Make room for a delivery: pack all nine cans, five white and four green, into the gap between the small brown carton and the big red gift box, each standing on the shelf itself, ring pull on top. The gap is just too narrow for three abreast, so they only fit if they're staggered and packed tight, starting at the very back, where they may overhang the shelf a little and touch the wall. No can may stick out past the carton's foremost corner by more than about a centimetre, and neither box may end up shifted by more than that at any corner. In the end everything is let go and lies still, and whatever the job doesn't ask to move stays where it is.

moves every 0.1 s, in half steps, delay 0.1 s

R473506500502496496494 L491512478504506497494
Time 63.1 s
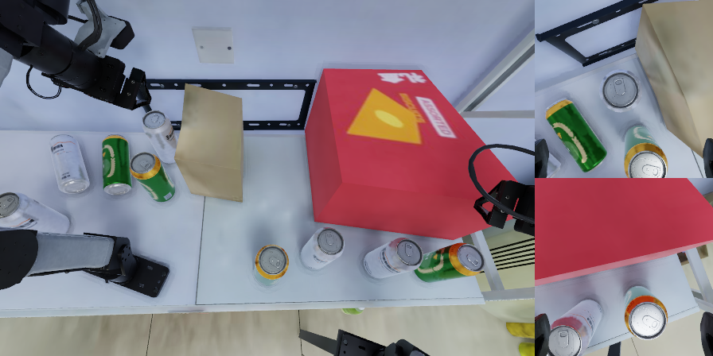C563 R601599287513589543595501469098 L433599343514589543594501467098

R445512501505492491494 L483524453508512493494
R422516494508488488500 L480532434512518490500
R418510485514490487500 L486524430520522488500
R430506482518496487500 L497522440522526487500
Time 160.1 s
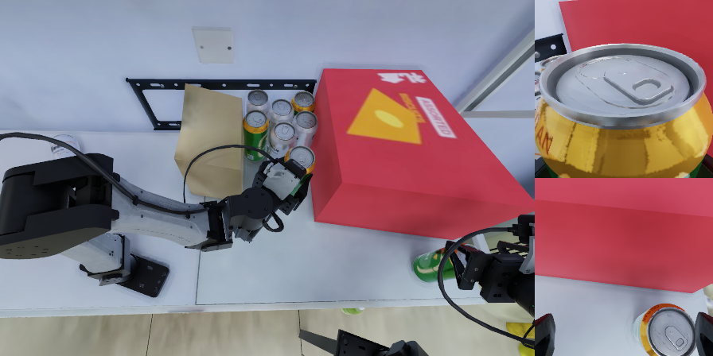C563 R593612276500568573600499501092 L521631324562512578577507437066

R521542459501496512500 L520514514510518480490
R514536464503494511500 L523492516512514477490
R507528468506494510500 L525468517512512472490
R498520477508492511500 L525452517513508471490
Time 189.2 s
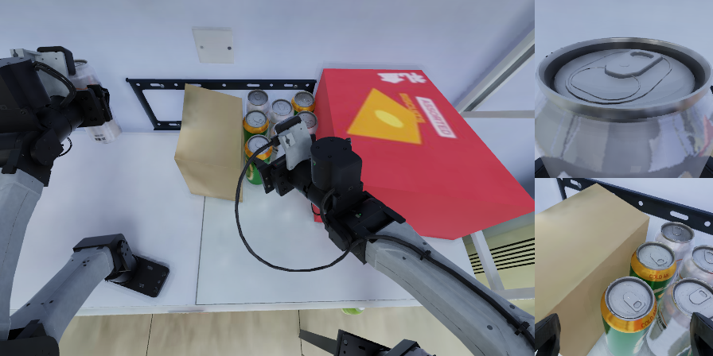C563 R503617326447540575581496559085 L410607350488546588599498515066

R512594481471498483500 L499468511514500503490
R512594481472498484500 L498480508508500502490
R511592483472498484500 L499488506506500501490
R511590483472500484500 L499488506506500501490
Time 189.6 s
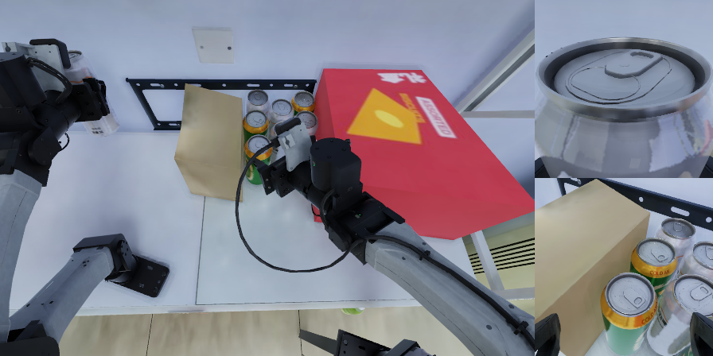C563 R503618326447541574580496559085 L409603351488542590599498515066

R511588483472500484500 L499488506506500501490
R511588483472500484500 L499488506506500501490
R508560475476502485500 L513476502508502502490
R506530467479502489500 L528462498510502503490
R505500460482504491500 L539450495513504502490
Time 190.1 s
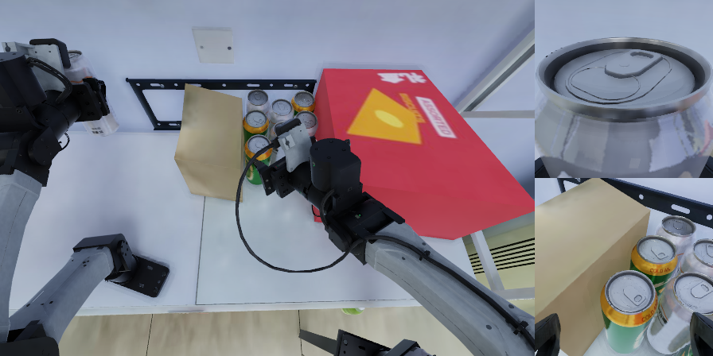C563 R503618326448542574581496559085 L410603351487542590599498515066

R503494463484506492500 L533454492511502501490
R505492460480510490500 L541470490511504501490
R515508454475516487500 L556490491510506503490
R520524452471518483500 L564500492508508502490
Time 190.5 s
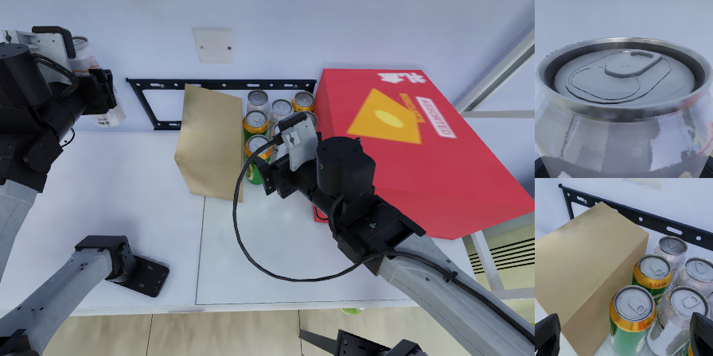C563 R503607321448538577582495557085 L418594350492534594600498509066

R542530452469522482500 L567500492511510501490
R563532456469526482500 L560500492515508501490
R576536456467528481500 L560498492517506502490
R584540453466526483500 L564494492518508500490
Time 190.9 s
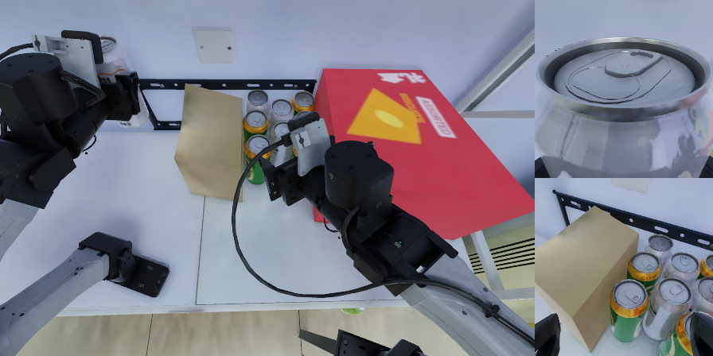C563 R507600315455540580586496551085 L432592347503528596600499497066

R589544453465526485500 L567490492519508498490
R593550451463526484500 L564492492518508496490
R572558465466522483500 L538498497513502497490
R567564465463520484500 L541508499510500498490
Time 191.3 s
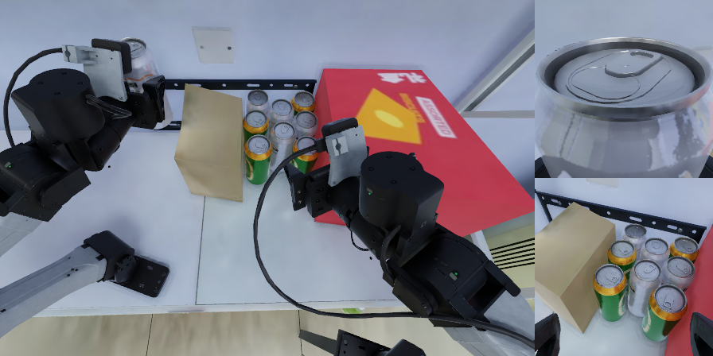C563 R519595308463543582591498542085 L446589344514520597599499485066

R571566462463520485500 L552516500506502501490
R584566455463522485500 L572526499504506505490
R571558458466518487500 L565532504500506504490
R567572453462516487500 L559520499503502504490
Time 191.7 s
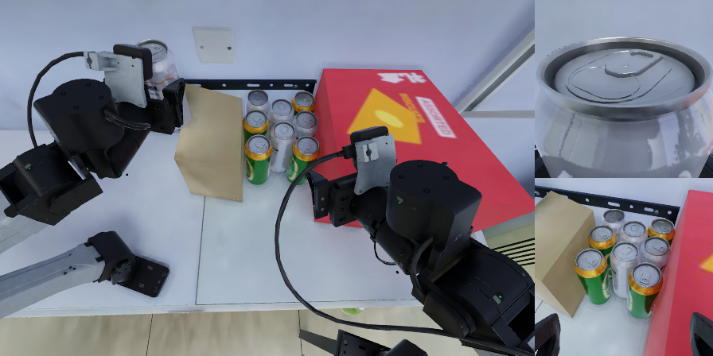C563 R528595304470548583594500534085 L456588342521515596598499479066

R567588451455516486500 L560506492504500500490
R573600445450518488500 L566492484508500497490
R558596449454512490500 L556490488508500497490
R557598446454512490500 L553490489508498497490
